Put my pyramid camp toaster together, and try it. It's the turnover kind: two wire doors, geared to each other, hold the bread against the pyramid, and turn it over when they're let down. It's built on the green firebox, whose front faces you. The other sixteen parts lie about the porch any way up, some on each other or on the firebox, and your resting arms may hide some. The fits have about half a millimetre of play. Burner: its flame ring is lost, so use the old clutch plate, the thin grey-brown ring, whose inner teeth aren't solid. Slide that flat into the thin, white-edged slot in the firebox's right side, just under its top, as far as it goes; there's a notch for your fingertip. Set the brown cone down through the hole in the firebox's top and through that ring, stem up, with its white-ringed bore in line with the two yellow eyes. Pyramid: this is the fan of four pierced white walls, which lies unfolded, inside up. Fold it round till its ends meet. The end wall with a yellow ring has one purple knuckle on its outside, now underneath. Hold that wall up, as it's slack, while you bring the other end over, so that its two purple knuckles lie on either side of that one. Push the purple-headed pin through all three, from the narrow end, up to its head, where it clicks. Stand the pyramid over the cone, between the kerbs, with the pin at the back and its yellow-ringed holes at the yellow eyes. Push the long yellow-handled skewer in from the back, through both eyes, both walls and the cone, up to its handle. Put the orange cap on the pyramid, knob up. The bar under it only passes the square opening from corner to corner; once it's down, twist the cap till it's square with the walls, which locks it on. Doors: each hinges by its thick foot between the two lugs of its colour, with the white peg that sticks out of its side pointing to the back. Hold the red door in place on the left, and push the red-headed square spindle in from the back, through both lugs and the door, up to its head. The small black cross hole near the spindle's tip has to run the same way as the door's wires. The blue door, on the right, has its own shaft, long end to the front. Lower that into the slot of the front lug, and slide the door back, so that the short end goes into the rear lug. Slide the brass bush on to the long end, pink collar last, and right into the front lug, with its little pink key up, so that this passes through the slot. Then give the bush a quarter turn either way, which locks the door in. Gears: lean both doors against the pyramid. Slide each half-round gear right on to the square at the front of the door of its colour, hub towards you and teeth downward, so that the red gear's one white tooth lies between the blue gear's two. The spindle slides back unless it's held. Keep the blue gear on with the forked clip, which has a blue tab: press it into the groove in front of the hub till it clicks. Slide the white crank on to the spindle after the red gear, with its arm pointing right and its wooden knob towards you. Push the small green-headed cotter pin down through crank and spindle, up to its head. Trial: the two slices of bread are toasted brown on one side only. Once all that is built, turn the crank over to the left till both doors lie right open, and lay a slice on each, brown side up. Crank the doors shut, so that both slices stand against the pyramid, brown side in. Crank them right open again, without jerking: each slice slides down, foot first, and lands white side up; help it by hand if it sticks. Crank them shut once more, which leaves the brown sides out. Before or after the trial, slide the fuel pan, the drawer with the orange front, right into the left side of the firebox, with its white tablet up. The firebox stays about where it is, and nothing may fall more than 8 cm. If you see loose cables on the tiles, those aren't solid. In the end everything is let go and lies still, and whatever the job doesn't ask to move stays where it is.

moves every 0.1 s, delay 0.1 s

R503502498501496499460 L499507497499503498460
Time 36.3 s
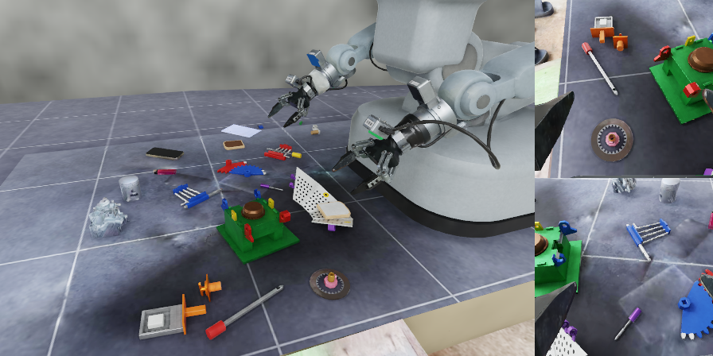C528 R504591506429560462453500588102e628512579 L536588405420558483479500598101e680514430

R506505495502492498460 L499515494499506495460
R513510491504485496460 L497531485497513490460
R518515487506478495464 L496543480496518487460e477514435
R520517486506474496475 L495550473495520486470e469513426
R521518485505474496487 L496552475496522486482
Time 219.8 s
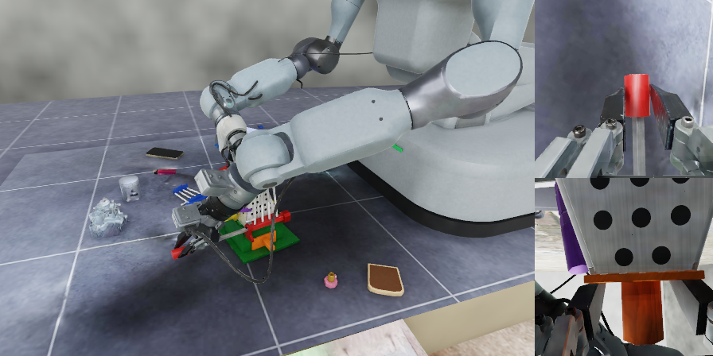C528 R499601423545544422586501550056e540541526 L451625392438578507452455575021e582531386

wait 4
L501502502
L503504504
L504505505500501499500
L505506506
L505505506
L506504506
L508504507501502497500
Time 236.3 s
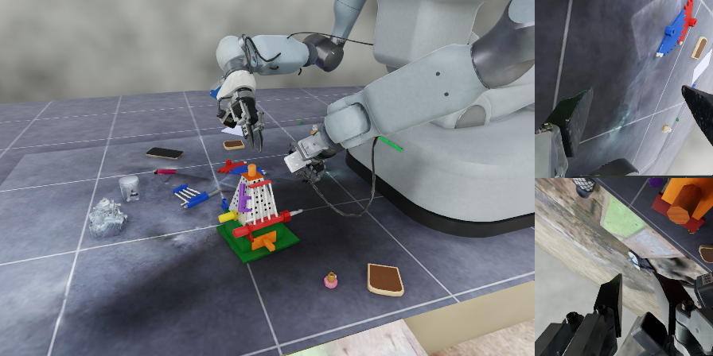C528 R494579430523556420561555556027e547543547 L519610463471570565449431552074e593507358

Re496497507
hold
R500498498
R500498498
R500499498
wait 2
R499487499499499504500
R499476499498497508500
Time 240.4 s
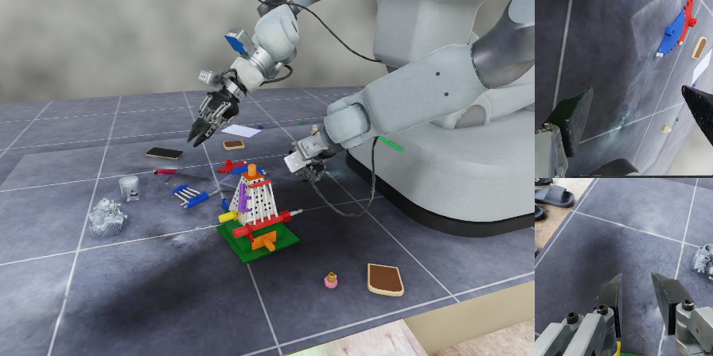C528 R456571420436562454432483572027e505511545 L519610463471570565449431552074e593507358

R483478492513481531500e481471496
R488479491514481530500e482470497
R491480492514481530500e483469497
R496483492515480529500e484469497
R500487495516479528500e486468498
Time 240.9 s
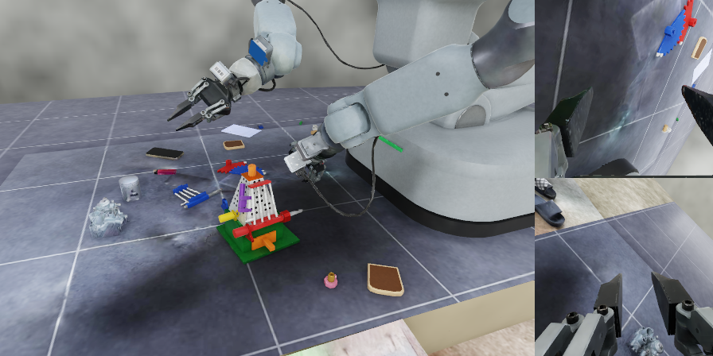C528 R451559415427536442435436541027e497498543 L519610463471570565449431552074e593507358

R503490499516479528500e487467499
R505495502517479528500e489467499
R507501505518480526500e490468499
R506505511518480525500e492467499
R506509516518480524500e493467500
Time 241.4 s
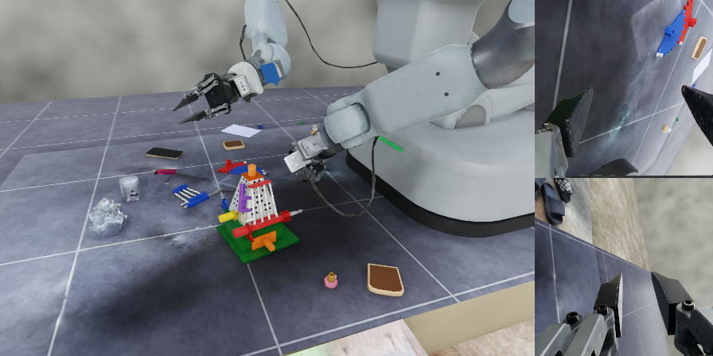C528 R456556414442521421473404494027e491481542 L519610463471570565449431552074e593507358

R505513521519481523500e495468501
R505516525519482522500e496469501
R503518531519482521500e497469501
R500520537519483520500e498470501
R497520541519484518500e499470502
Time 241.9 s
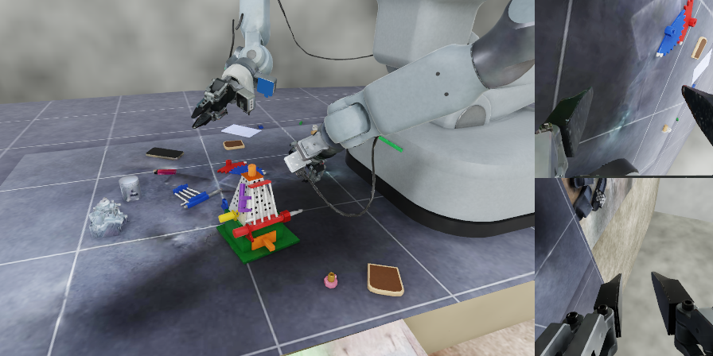C528 R460564427463529412520410462027e489465542 L519610463471570565449431552074e593507358

R496520544519485517500e500472502
R494519547518486516500e501473503
R493518550518487515500e502475503
R491516552518488514500e503476503
R489513551516489512500e503477503
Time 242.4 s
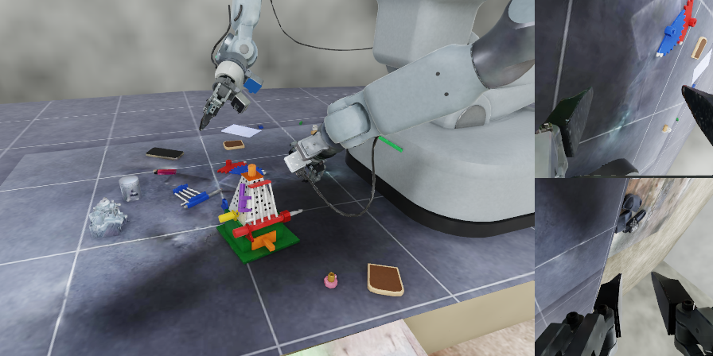C528 R459574450475549416555436446027e490452544 L519610463471570565449431552074e593507358

R489511550515490511500e503479502
R489510550515491510500e504481502
R490507547513492509500e504482503
R490505544512493508500e504484503
R490504540511494507500e504486502
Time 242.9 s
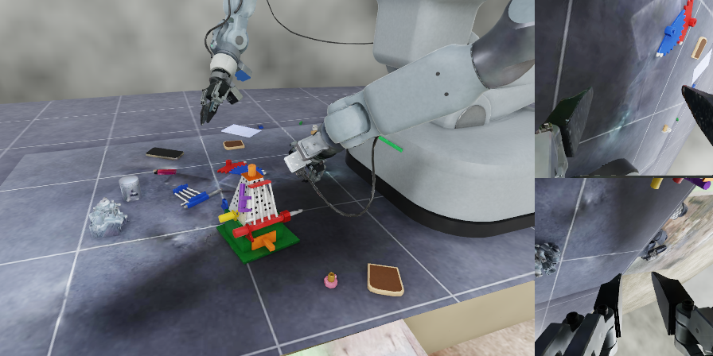C528 R456579474480565426573460445027e491443545 L519610463471570565449431552074e593507358

R491502535509495505500e503488502
R492501530508496504500e503490502
R493500524506496504500e502492502
R495499516504497503500e502495501
R496500510e501497501
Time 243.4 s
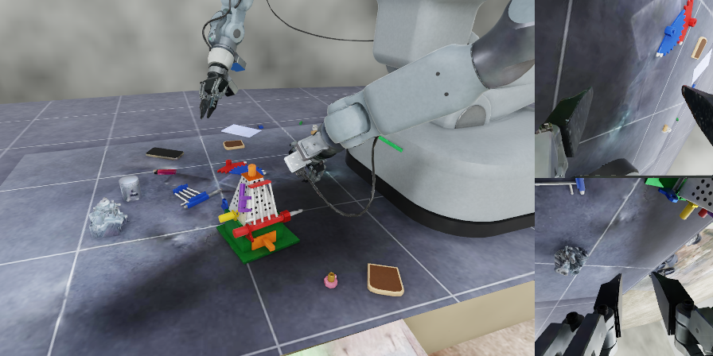C528 R453580488481572433580472447027e493438545 L519610463471570565449431552074e593507358

R497499504e500499500
R498499501
hold
R499499499
R499499499
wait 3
R499509500502501501500
R499520500503501501500
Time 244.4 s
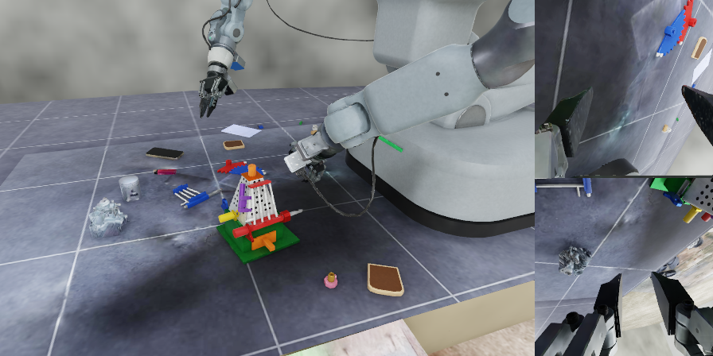C528 R452581489479573435580474446027e492441545 L519610463471570565449431552074e593507358

R501539500506502501500e493528499
R500552501508503501500e492537496
R501557499508504501500
R501558500508503502500
R501557499508503502500
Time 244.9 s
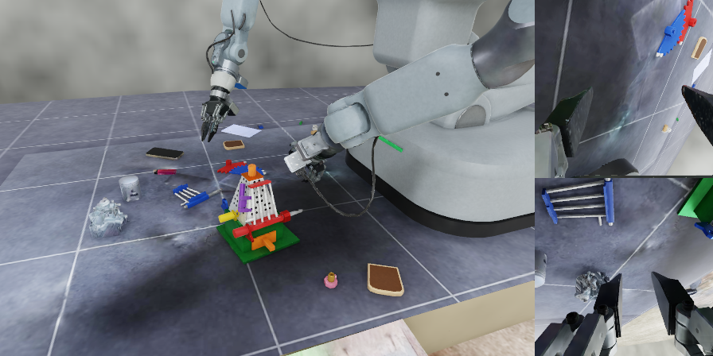C528 R452605489474580446578484439027e489456539 L519610463471570565449431552074e593507358

R500558501508503501500
R500555500508503501500e501545485
R499552501508503502500e504544488
R500542500506502501500
R500534499505501501500
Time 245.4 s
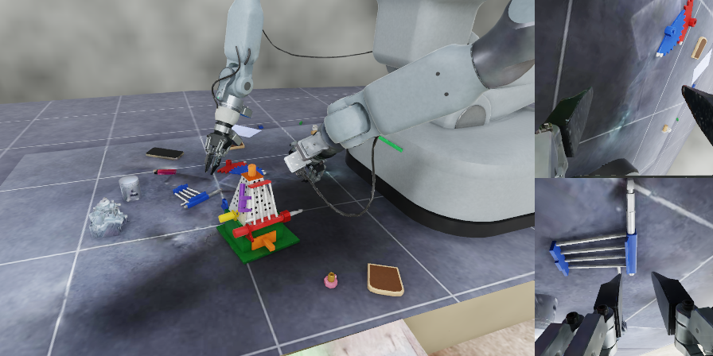C528 R453631490470586458575494434027e489475531 L519610463471570565449431552074e593507358

R497522501504501501500
R499514500
R498506501
R500503500
hold
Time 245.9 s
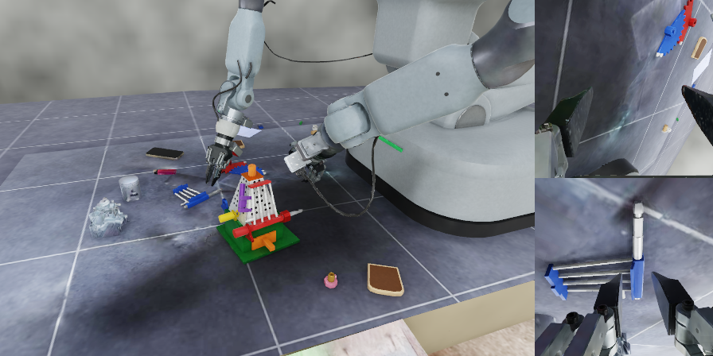C528 R452637490469587461575497433027e491483528 L519610463471570565449431552074e593507358

hold
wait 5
R501509500500501501500
R502516500
R504517500500501500500
R501513500
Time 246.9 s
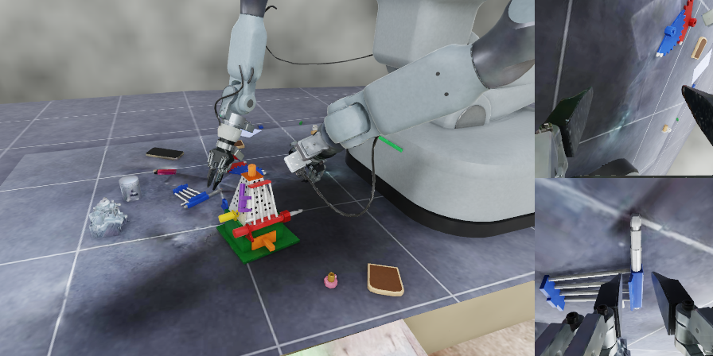C528 R453642490468587462573498432027e492487528 L519610463471570565449431552074e593507358

R500506499
R499505498e502507507
R498505496e503508508
R496506498
R497504499
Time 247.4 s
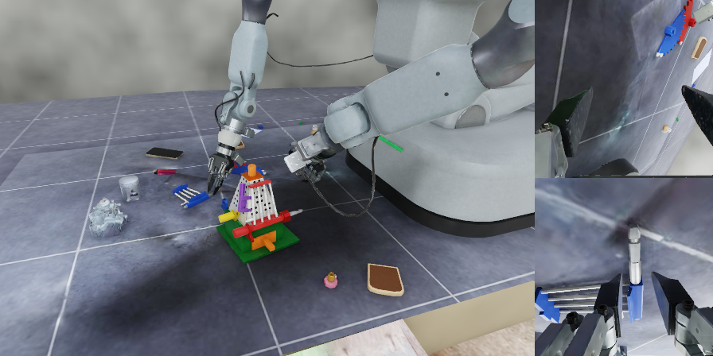C528 R452646489467587462573498432027e493491529 L519610463471570565449431552074e593507358

R498504499
R499505496
R499505497
R499503498500500500484
R500502500500500500484e501503507
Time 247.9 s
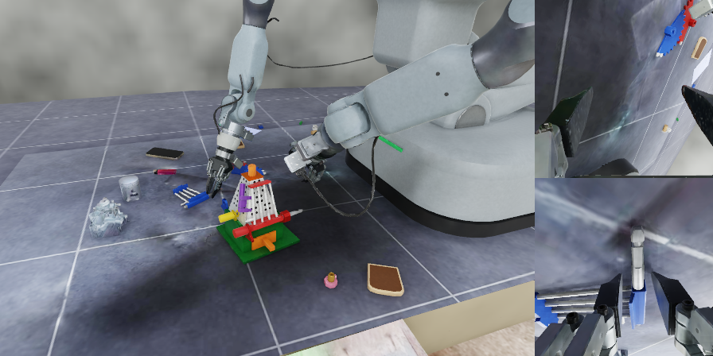C528 R451647488467587462573498432022e494494529 L519610463471570565449431552074e593507358

R502501500500500499478e501502508
R501501501499501499486
R501501500500500500491
R501501501500500500491
R501500501500500500491
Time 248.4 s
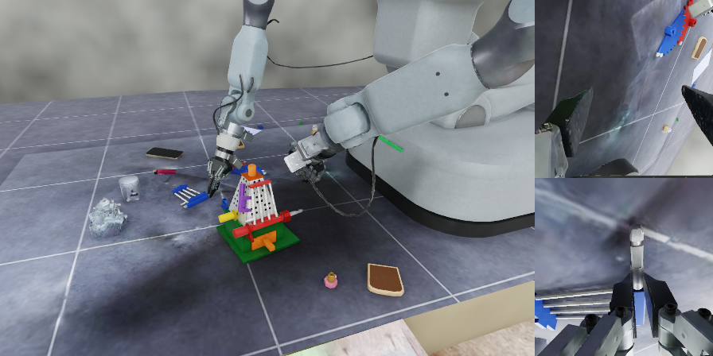C528 R451648488467586462573497432010e494492530 L519610463471570565449431552074e593507358

R501500501
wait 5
R501493501
R501486501
R503474500501496503491
R507467499502492505491
R519466500505485508491
R525468501507480511491
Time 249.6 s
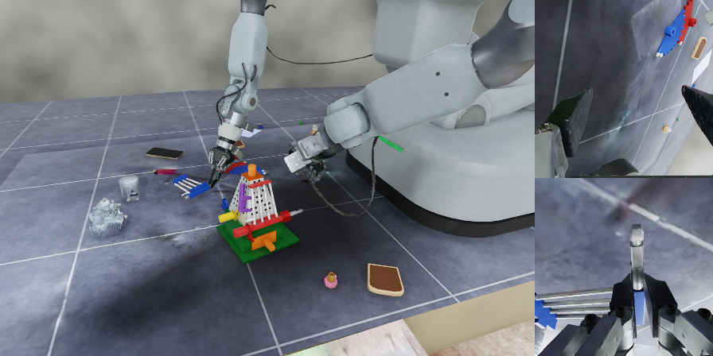C528 R453635489464585461580507441010e491483529 L519610463471570565449431552074e593507358

R532474501508477512491e495473490
R533477502508477513491e497480491
R533482503508477513491
R534486502510476514491
R533491503511476515491e502500479
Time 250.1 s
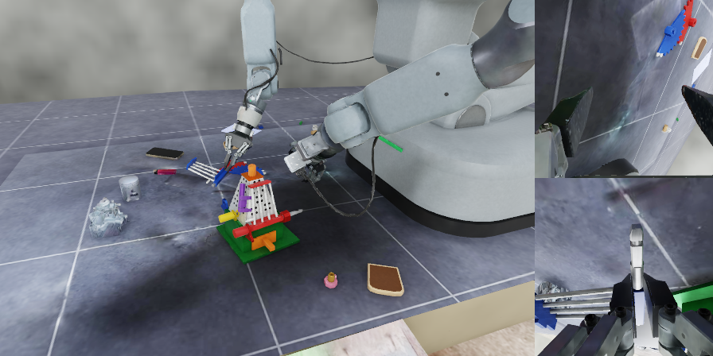C528 R468624489460581458592536482010e490473521 L519610463471570565449431552074e593507358

R534495504510476515491e502506489
R531498505510478515491
R534501504511477515491
R533501503512477516491e506518487
R534503505512477515491e505520497
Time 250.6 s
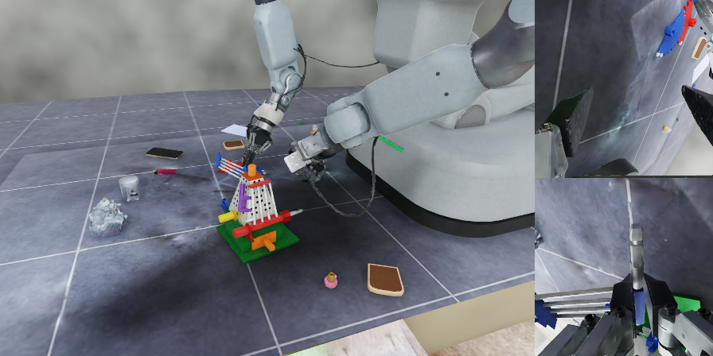C528 R483622490455577454574561529010e493479509 L519610463471570565449431552074e593507358

R532503503511478515491
R532503502512478516491
R533504502512478516491e509526495
R533504503512478516491e508526504
R528503504511482515491
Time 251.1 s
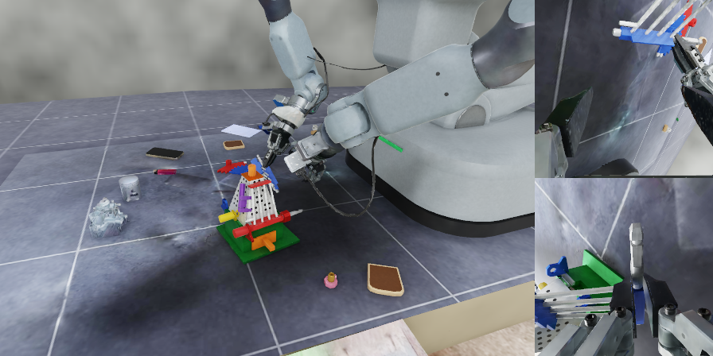C528 R498623491451572452535567565010e497490506 L519610463471570565449431552074e593507358

R528502500511482514491
R523501501509485511491e505517508
R518501501507489509491e500512519
R509500503504495506491
R508500498502496503491
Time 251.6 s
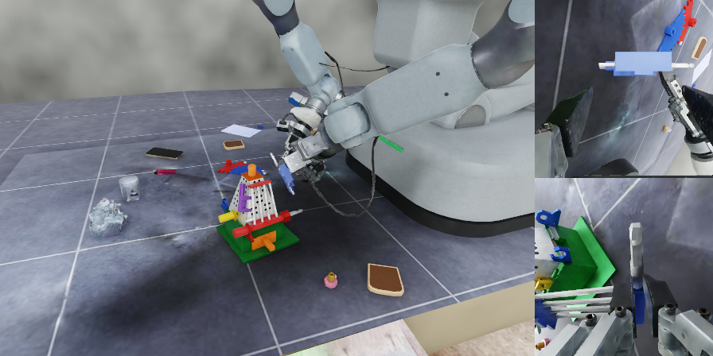C528 R509623492449570450505561579010e499498508 L519610463471570565449431552074e593507358

R503500500501498502491e499502507
Re498500508
hold
hold
hold
